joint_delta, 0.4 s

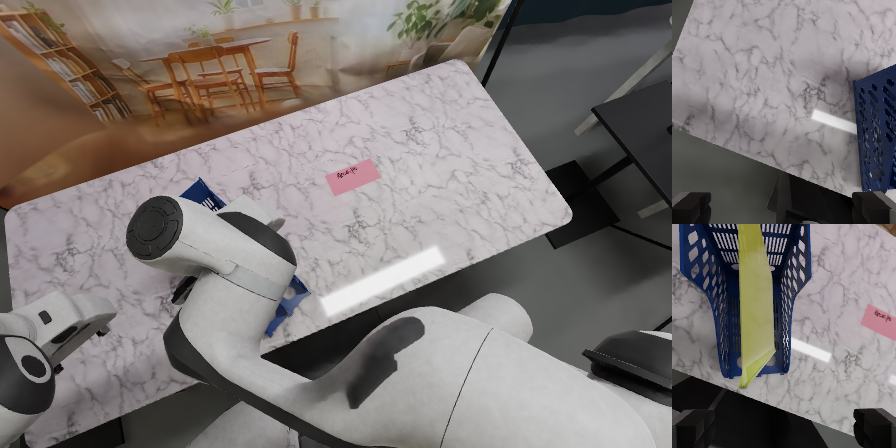R joints 16 -27 30 -139 4 113 61, 292 70 374, 9 -14 -99, 41 -90 16, 78. L joints 19 -44 13 -158 10 114 48, 263 396 339, 0 -1 -100, 37 -93 1, 78. Camera 81 -16 986, 33 -14 -93, -38 -92 0

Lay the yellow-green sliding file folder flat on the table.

R496530521530484478520500
